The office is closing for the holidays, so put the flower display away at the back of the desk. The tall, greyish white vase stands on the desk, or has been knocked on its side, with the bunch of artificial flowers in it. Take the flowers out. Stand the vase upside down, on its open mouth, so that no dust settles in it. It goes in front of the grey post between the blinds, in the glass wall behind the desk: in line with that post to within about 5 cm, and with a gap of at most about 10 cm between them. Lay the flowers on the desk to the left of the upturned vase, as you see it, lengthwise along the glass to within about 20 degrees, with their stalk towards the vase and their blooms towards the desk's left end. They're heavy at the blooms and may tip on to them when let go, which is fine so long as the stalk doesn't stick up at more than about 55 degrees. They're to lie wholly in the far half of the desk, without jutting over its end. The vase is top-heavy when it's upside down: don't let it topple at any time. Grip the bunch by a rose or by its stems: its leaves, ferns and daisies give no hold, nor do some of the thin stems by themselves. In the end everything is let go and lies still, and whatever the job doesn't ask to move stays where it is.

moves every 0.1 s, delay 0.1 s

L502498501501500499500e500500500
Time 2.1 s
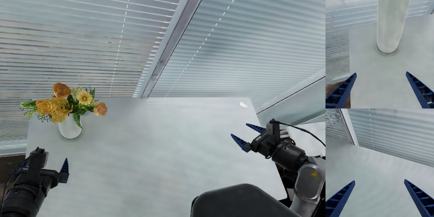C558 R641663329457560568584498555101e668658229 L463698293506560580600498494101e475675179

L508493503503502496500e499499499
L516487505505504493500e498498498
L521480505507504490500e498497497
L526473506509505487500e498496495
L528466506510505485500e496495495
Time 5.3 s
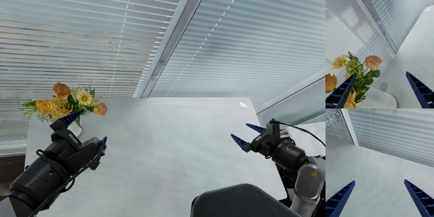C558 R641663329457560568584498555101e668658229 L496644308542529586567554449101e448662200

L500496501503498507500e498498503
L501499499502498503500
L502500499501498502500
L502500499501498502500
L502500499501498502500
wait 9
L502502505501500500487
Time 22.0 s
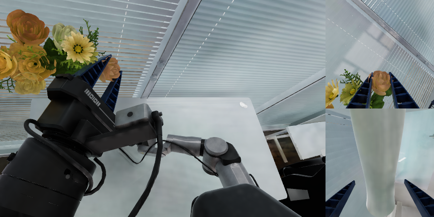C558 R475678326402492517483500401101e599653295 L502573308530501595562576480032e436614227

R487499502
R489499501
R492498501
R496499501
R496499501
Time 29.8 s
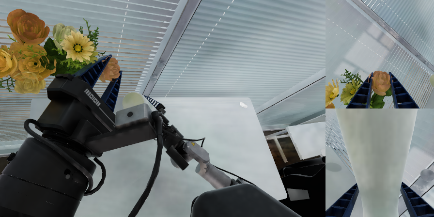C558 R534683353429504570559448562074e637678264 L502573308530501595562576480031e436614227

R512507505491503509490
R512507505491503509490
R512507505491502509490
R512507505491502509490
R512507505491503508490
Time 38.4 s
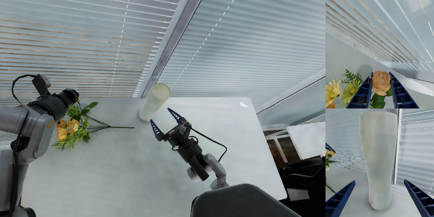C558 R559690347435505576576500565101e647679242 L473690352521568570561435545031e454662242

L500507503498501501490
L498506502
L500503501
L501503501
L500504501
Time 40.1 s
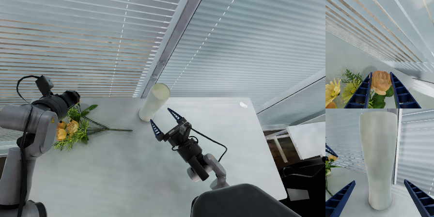C558 R559690347435505576576500565101e647679242 L473696353520571568563438547045e458664245

L500499501500500500505
hold
hold
hold
L499497496
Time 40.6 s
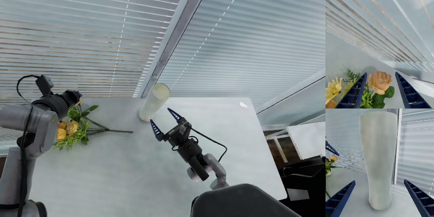C558 R559690347435505576576500565101e647679242 L473696353520571568563438547058e458664244

L498493492
L497490491
L496491491
L496491491
L497491491500500501500
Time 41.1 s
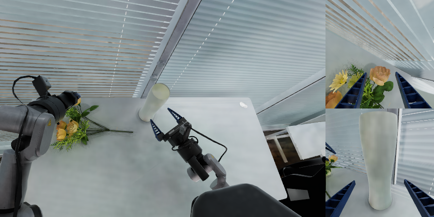C558 R559690347435505576576500565101e647679242 L472692350520571567563438547058e456663242

L497489492
L497489492
L497488493
L498488494
L498488494
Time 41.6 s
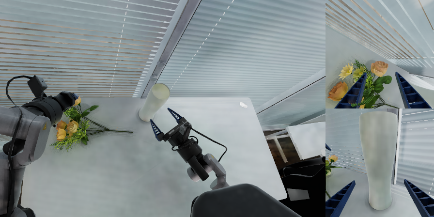C558 R559690347435505576576500565101e647679242 L470687346519571567564439547058e453662240

L498488494
L498488494500500500511e490489496
L498488495500500500511e489488496
L498488495500501501516
L499488495500501500511
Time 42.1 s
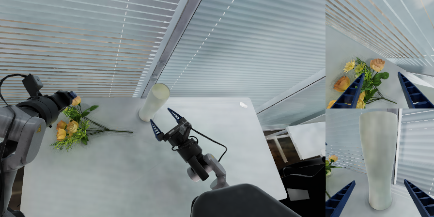C558 R559690347435505576576500565101e647679242 L469681343519572567564439547070e450658238

L499486495500500500517
L498486495500500500512
L499486496501500500517e491488495
L498487495501500500512e489486494
L499493496500500501507
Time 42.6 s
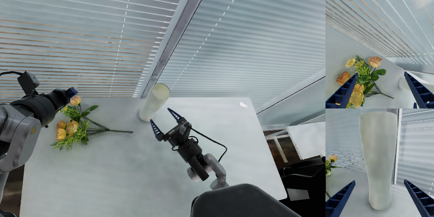C558 R559690347435505576576500565101e647679242 L469674340519571567564439547097e447654237

hold
hold
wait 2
L499496499
L497492497
L496489496
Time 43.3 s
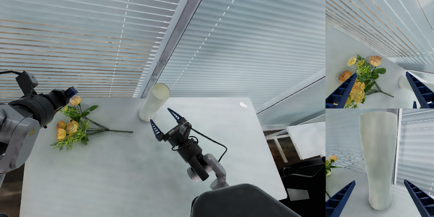C558 R559690347435505576576500565101e647679242 L468672339519572567564439547100e445652236

L495488496
L496489496e491485493
L496489497e490483492
L495491496
L496490496
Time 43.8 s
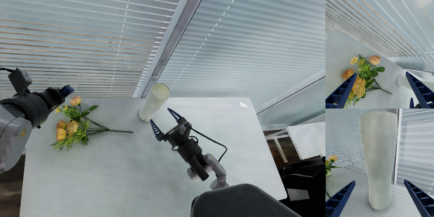C558 R559690347435505576576500565101e647679242 L466667337519572567564439547100e442646234

L495489496
L496489497e493485493
L498493498e494488494
L498498500
hold
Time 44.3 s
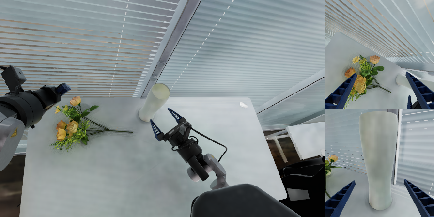C558 R559690347435505576576500565101e647679242 L464663335519572567564439547100e440642232

hold
hold
hold
hold
hold
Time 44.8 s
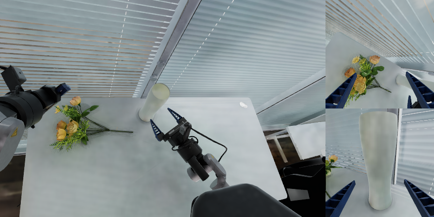C558 R559690347435505576576500565101e647679242 L464663335519572567564439547100e440642232

hold
hold
hold
hold
hold
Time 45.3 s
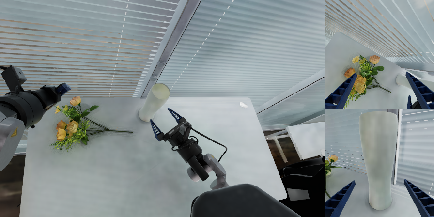C558 R559690347435505576576500565101e647679242 L464663336519572567564439547100e440642232

hold
hold
hold
hold
hold
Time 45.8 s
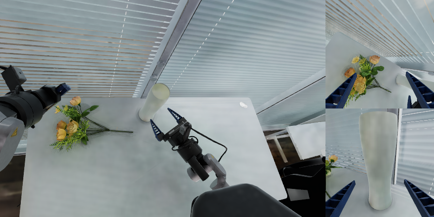C558 R559690347435505576576500565101e647679242 L464663336519572567564439547100e440642232

done
